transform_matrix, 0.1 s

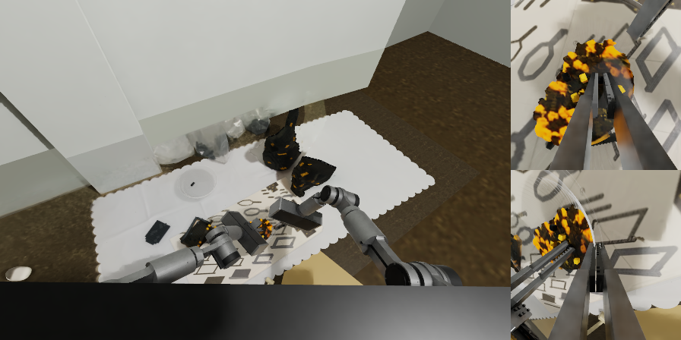R 518 -88 60, 7 39 -92, -16 -91 -39, 1. L 512 -27 41, 38 -42 -82, -75 -67 0, 6. Base. Camera 147 0 927, 59 0 -80, 1 -100 1
right matrix: 0.985 -0.156 0.071 0.518 -0.171 -0.907 0.385 -0.088 0.004 -0.391 -0.920 0.060; gripper: 0.001
left matrix: 0.549 -0.745 0.379 0.512 -0.615 -0.667 -0.421 -0.027 0.566 -0.002 -0.824 0.041; gripper: 0.006
base: 0.000 0.000 0.000

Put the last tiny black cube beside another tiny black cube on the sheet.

right matrix: 0.986 -0.154 0.070 0.517 -0.169 -0.910 0.379 -0.091 0.005 -0.385 -0.923 0.058; gripper: 0.000
left matrix: 0.548 -0.745 0.379 0.512 -0.615 -0.667 -0.422 -0.027 0.567 -0.002 -0.824 0.041; gripper: 0.000
base: 0.000 0.000 -0.001
